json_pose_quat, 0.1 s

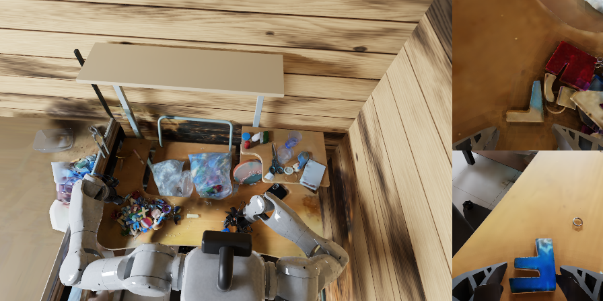R 243 -2 12, -30 56 -77, 88 47 1, 46. L 349 535 38, 24 -11 -97, -42 -91 0, 43. Camera -99 -3 1283, 52 3 -85, 8 -100 1
{"right": {"position": [0.243, -0.002, 0.012], "rotation": [0.289, -0.482, -0.808, -0.176], "gripper": 0.046}, "left": {"position": [0.349, 0.535, 0.038], "rotation": [0.029, 0.968, -0.215, 0.128], "gripper": 0.043}}

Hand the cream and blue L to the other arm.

{"right": {"position": [0.244, -0.003, 0.015], "rotation": [0.289, -0.482, -0.808, -0.175], "gripper": 0.051}, "left": {"position": [0.353, 0.534, 0.026], "rotation": [0.028, 0.968, -0.212, 0.129]}}
